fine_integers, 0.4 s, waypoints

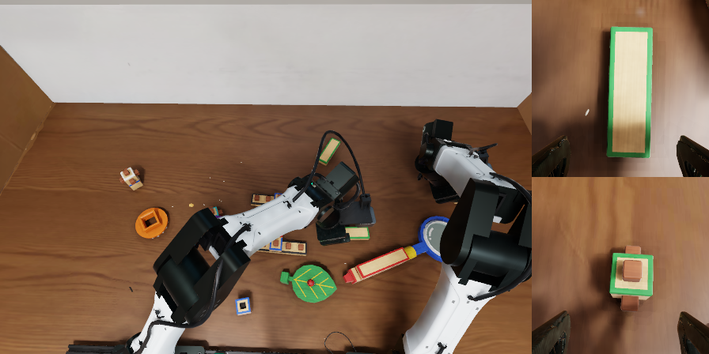R 425 -471 54, 4 -68 -73, -100 -2 -3, 63. L 309 -159 48, 4 -46 -89, -100 -7 -1, 63. Camera 54 4 754, 49 3 -87, 3 -100 -2
42524,-47134,5410,18039,-17862,7408,6323,30884,-15939,4752,20257,-19004,5045,6281

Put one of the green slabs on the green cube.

42063,-47738,5203,17757,-17647,7401,6442,30893,-17003,5460,19774,-18840,5286,6414
